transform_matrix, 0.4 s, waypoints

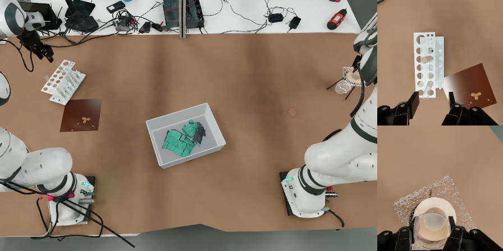R 536 -901 165, 17 -12 -98, -57 -82 0, 50. L 555 651 282, 3 -2 -100, -36 -93 1, 47. Camera -236 19 1145, 44 -2 -90, -3 -100 1
right matrix: 0.801 -0.574 0.170 0.536 -0.561 -0.819 -0.122 -0.901 0.210 0.002 -0.978 0.165; gripper: 0.050
left matrix: 0.934 -0.356 0.026 0.555 -0.355 -0.935 -0.017 0.651 0.031 0.006 -1.000 0.282; gripper: 0.047

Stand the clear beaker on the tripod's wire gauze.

right matrix: 0.801 -0.574 0.172 0.536 -0.561 -0.819 -0.121 -0.901 0.210 0.001 -0.978 0.165; gripper: 0.076
left matrix: 0.934 -0.355 0.027 0.555 -0.355 -0.935 -0.015 0.651 0.031 0.004 -1.000 0.282
